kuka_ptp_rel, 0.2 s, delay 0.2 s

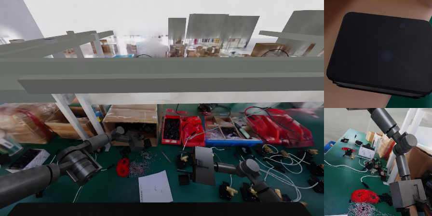R joints 105 -85 69 87 101 -62 78, 322 -89 271, 12 99 10, 94 -14 32, 74. L joints -132 -101 126 -18 -69 32 73, 583 127 35, 35 -61 -71, -87 -49 -1, 81. Torso joints 61. Base. Camera 71 -2 790, 78 0 -62, 0 -100 0

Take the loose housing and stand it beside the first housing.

R: PTP_REL {A1 0.00, A2 0.03, A3 -0.03, A4 0.12, A5 -0.05, A6 0.06, A7 0.13}
R: GRIP(74.1)
L: PTP_REL {A1 0.00, A2 -0.02, A3 -0.05, A4 0.00, A5 0.04, A6 0.00, A7 0.00}
L: GRIP(82.0)
